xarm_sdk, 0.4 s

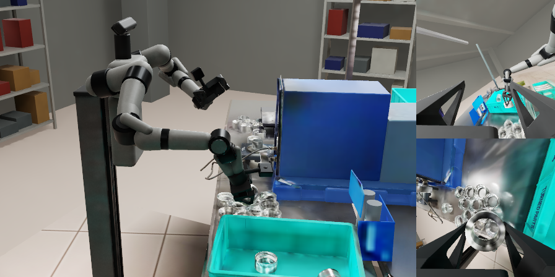R 476 -328 161, 34 48 -81, 17 -88 -45, 68. L 327 15 431, 26 -85 46, -75 -48 -45, 88. Camera 499 -1749 869, -10 93 -34, 99 11 0
right.set_servo_cartesian([475.7, -328.5, 160.6, -151.0, -22.3, -1.0])
right.set_gripper_position(641)
left.set_servo_cartesian([327.4, 15.2, 430.8, -44.6, -49.9, 159.2])
left.set_gripper_position(836)

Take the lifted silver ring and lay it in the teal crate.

right.set_servo_cartesian([471.5, -475.5, 182.4, -176.4, -23.1, -1.3])
right.set_gripper_position(474)
left.set_gripper_position(849)
